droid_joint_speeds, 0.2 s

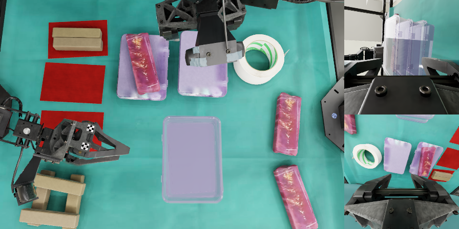R joints -20 18 -6 0 79 -119, 144 -51 152, 0 -1 -100, -17 98 -1, 65. L joints -16 -9 63 -1 -32 80, -95 98 138, -23 -90 -37, -7 39 -92, 64. Camera -134 10 680, 21 -3 -98, 0 -100 3

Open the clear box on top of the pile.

[0.09, 0.34, -0.44, 0.03, 0.12, 0.05, 0.00, -0.13, 0.24, -0.06, -0.04, -0.40, 0.15, 0.00]
